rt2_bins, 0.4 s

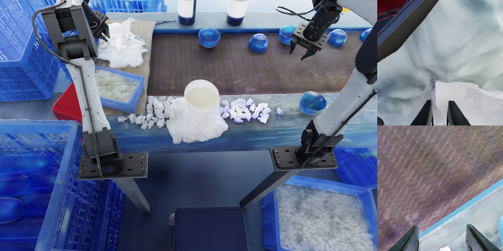R 341 -335 176, 15 0 -99, -63 -77 -9, 41. L 539 386 97, 27 -23 -94, 72 -60 35, 15. Camera -256 112 705, 51 -6 -86, -6 -100 4

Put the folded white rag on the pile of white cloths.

0 128 128 128 128 128 128 147 127 127 127 127 128 127 170
